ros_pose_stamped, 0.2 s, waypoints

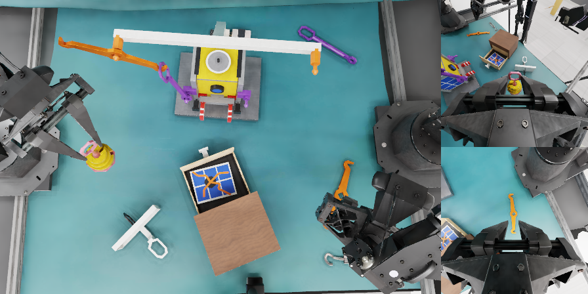R -142 -267 117, 45 -23 -86, -45 -89 0, 26. L -35 222 220, -57 -58 -59, -75 65 9, 28. Camera -150 0 778, 20 -1 -98, -2 -100 0
right_pose: {position: {x: -0.1419, y: -0.2668, z: 0.1173}, orientation: {x: 0.938, y: -0.225, z: 0.256, w: 0.061}}
right_gripper: {position: 0.0259}
left_pose: {position: {x: -0.0347, y: 0.2224, z: 0.2198}, orientation: {x: 0.389, y: -0.802, z: 0.151, w: 0.428}}
left_gripper: {position: 0.0281}

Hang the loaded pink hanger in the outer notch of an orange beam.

right_pose: {position: {x: -0.1420, y: -0.2667, z: 0.1175}, orientation: {x: 0.938, y: -0.224, z: 0.258, w: 0.061}}
right_gripper: {position: 0.0260}
left_pose: {position: {x: 0.0053, y: 0.2555, z: 0.2901}, orientation: {x: 0.487, y: -0.768, z: 0.181, w: 0.373}}
left_gripper: {position: 0.0169}
